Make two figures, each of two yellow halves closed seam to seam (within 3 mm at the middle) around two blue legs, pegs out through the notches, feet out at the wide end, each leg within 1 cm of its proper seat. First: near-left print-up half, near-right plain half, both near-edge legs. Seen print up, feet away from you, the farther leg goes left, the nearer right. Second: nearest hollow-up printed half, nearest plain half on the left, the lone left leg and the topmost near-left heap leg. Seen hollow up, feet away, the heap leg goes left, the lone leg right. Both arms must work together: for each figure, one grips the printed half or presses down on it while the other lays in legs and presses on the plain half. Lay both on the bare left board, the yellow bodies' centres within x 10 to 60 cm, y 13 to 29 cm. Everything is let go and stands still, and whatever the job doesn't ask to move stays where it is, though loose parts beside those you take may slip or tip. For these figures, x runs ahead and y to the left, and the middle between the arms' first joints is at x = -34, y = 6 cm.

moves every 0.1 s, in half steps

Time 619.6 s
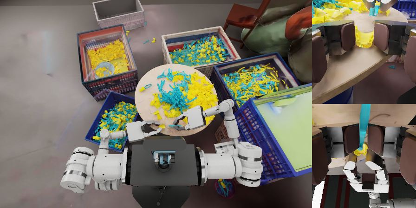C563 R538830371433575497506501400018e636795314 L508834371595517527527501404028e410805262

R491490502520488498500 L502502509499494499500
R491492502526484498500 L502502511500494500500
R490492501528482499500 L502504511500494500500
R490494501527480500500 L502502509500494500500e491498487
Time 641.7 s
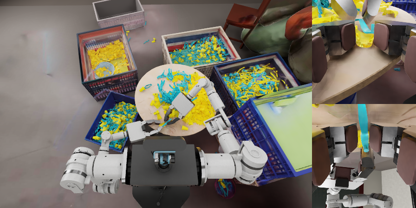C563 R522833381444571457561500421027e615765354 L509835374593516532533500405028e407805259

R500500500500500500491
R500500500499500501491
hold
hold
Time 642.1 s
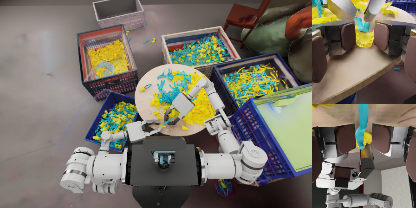C563 R523834380444571457561500421019e615765354 L509835374593516532533500405028e407805259

hold
hold
hold
hold
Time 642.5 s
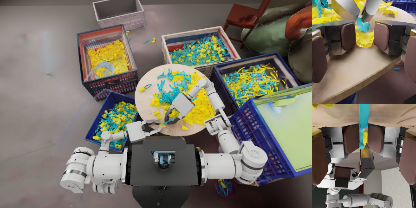C563 R523834380444571456561500421018e615765354 L509835374593516532533500405028e407805259

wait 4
R500498500
R500496500
R500494500
R501494501
R500492500
R500490500
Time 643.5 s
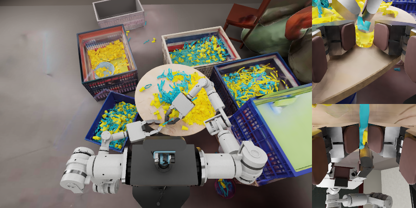C563 R523833380444570456561499421018e615765354 L509835374593516532533500405028e407805259

R500488500
R500488500
R500492500
hold
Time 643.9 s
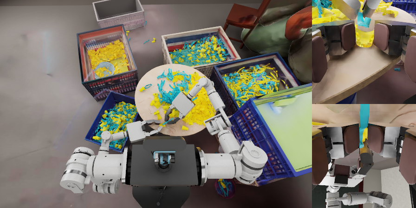C563 R523831380444570456561499421018e616765354 L509834374593516532533500405028e407805259

hold
hold
R501500501504500502500 L500500500500500500531
R503500500507500502500 L500500500500500500531
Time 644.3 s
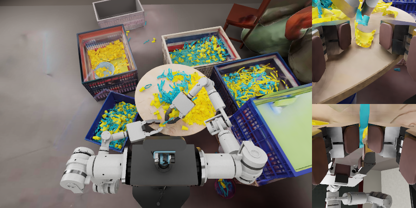C563 R523830380444571458562502421018e617766353 L509834374593516532533500405052e407805259

R504498499513502502500 L500500500500500500510
R504498496518504505500
R509498495524504508500 L499498499500500500505e483500499
R512498495526504508500 L496496498e483500499
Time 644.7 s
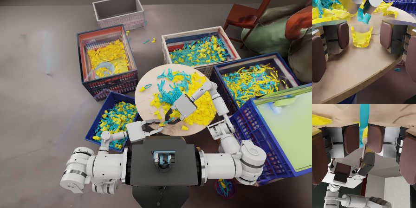C563 R524829380440574469559515421018e625775345 L509834374593516532533500405056e406805258

R512496495531506510500 L497498497
R512496495532506512500 L499494501
R513498491535506512500 L499490501502500496500
R513498491538506512500 L500488500e477500499
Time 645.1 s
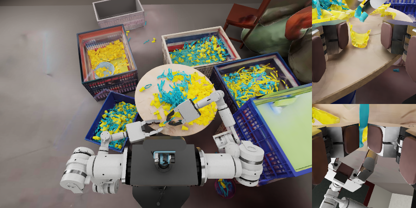C563 R525828380433573491553539425018e635787328 L509834373594515532532500405057e407805258

R513498491538506512500 L501488501502500496500e475500499
R510496491538506512500 L499488499
R512498489538506512500 L499486501502498496500
R511498488538508512500 L501486501
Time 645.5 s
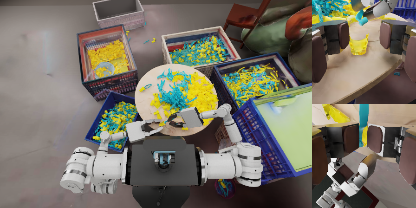C563 R527827380426566515545564438018e644796304 L509831373594512532532501405056e405805258

R508500488535506512500 L501488501
R506502489532506512500 L504488504500498497500
R505504493528506510500 L505492509501496499500
R502504490526506508500 L508496509500496500500
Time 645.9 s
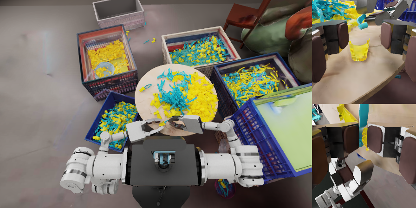C563 R528827379423554532537581454018e646799277 L510829375594510534534500406058e407805258

R502500493522504507500 L508496509500496500500
R500502492517504507500 L507494510500496500500e519498497
R499498496512502505500e485498441 L504496507e526498498
R500500492506502503500 L503496506499496501500
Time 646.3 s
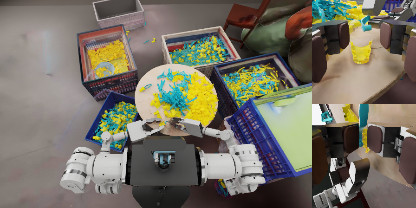C563 R529828379422547540534587464018e644799262 L511829376593510535535500406056e413804257

R500496497 L501496504
R500498497 L501494504e496500498
R499496499 L500494506e466504495
R499494499 Le473502497
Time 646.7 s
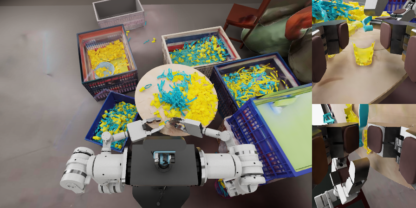C563 R529828379422547541533587464018e644799260 L511828377593510536536500407057e417804257

Le483502499
Le485502498
Le482502498
Le483502499
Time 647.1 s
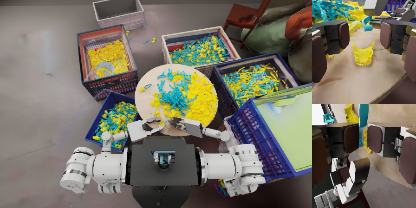C563 R529827379422547541533587464018e644798260 L511828377593510536536500407057e417804257

Le485502498
Le485502498
Le485502498
Le486502499
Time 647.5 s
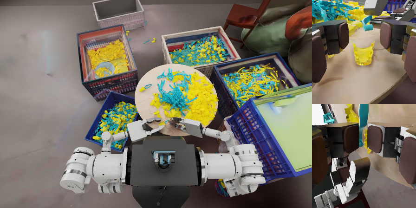C563 R529827379422547541533587464018e644798260 L511828377593510536536500407057e417804258

Le486502499
Le486502499
Le486502499
Le486502499
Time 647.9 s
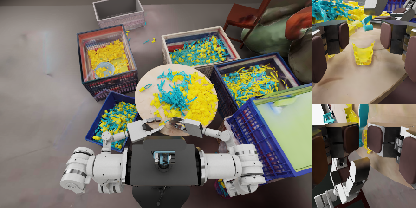C563 R529827379422547541533587464018e644798260 L511828377593510536536500407057e417804258

Le486502499
Le486502499
Le486502499
Le486502499
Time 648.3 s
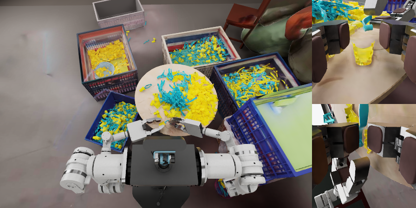C563 R529827379422547541533587464018e644798260 L511828377593510536536500407056e417804258

Le486502499
Le486502499
Le486502499
Le486502499
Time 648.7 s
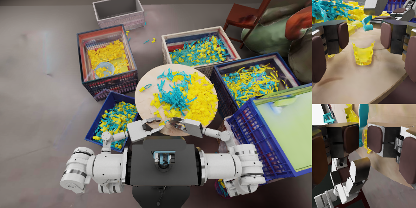C563 R529827379422547541533587464018e644798260 L511828377593510536536500407057e417804258

Le486502499
Le486502499
Le486502499
Le486502499
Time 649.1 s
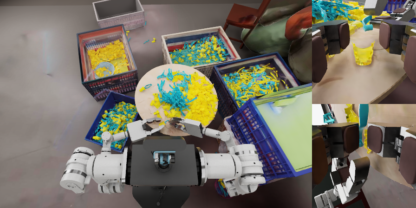C563 R529827379422547541533587464018e644798260 L511828377593510536536500407056e417804258

Le486502499
Le486502499
Le486502499
Le486502499
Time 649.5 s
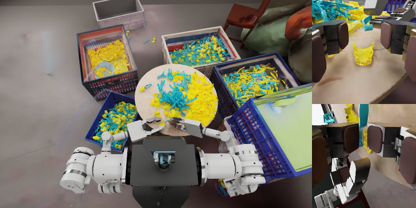C563 R529827379422547541533587464018e644798260 L511828377593510536536500407058e417804258

Le486502499
Le486502499
Le486502499
Le486502499
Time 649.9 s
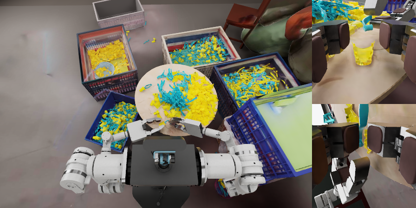C563 R529827379422547541533587464018e644798260 L511828377593510536536500407055e417804258

Le486502499
Le486502499
Le486502499
Le486502499
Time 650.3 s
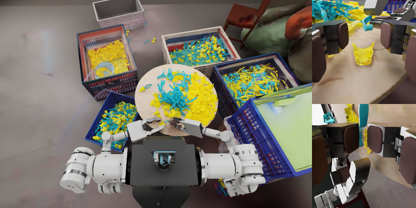C563 R529827379422547541533587464018e644798260 L511828377593510536536500407058e417804258

Le486502499
Le486502499
Le486502499
Le486502499
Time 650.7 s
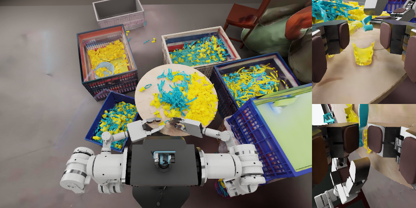C563 R529827379422547541533587464018e644798260 L511828377593510536536500407056e417804258

Le486502499
Le486502499
Le486502499
Le486502499
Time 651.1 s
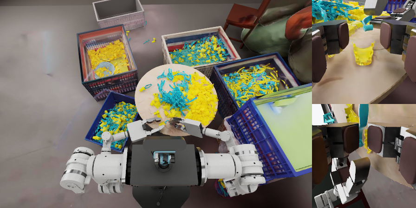C563 R529827379422547541533587464018e644798260 L511828377593510536536500407057e417804258

Le486502499
Le486502499
Le486502499
Le486502499
